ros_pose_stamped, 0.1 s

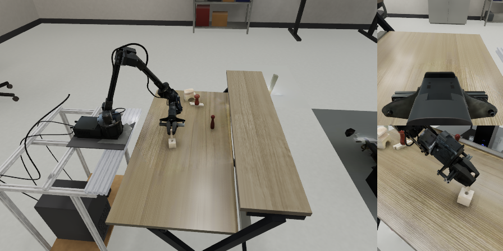R 269 -51 78, 4 -93 -37, -100 -5 2, 7. Camera 399 -737 671, -7 77 -63, 100 8 -1
pose: {position: {x: 0.2694, y: -0.0512, z: 0.0775}, orientation: {x: 0.602, y: -0.567, z: 0.402, w: 0.393}}
gripper: {position: 0.0075}

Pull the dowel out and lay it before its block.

pose: {position: {x: 0.2694, y: -0.0500, z: 0.0795}, orientation: {x: 0.601, y: -0.568, z: 0.403, w: 0.392}}
gripper: {position: 0.0000}
